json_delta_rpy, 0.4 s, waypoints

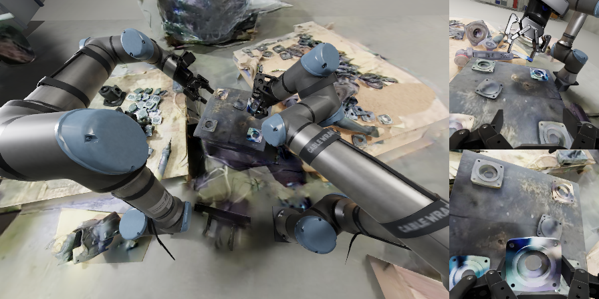R 510 -126 90, 30 35 -89, 95 -14 27, 76. L 543 83 111, -34 -80 -49, -94 25 24, 88. Camera 96 -23 567, 38 5 -93, 5 -100 -3

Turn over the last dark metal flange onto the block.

{"right": {"position": {"x": 1.9, "y": -22.1, "z": -34.9}, "rotation": {"roll": -13.7, "pitch": 12.1, "yaw": -6.3}, "grip": 0.61}, "left": {"position": {"x": 0.4, "y": 35.4, "z": -22.2}, "rotation": {"roll": 7.3, "pitch": -15.6, "yaw": 0.6}}}
